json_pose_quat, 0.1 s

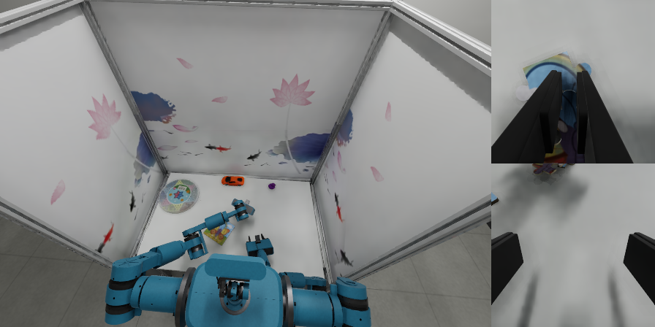R 374 -73 59, 76 19 -63, 25 -97 1, 72. L 577 1 30, 38 -14 -92, -40 -91 -3, 10. Camera -83 -29 1294, 65 4 -76, 8 -100 1
{"right": {"position": [0.374, -0.073, 0.059], "rotation": [0.051, -0.895, -0.114, -0.429], "gripper": 0.072}, "left": {"position": [0.577, 0.001, 0.030], "rotation": [0.029, 0.957, -0.205, 0.202], "gripper": 0.010}}

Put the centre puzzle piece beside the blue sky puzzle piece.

{"left": {"position": [0.580, 0.003, 0.032], "rotation": [0.014, 0.969, -0.137, 0.203], "gripper": 0.000}}
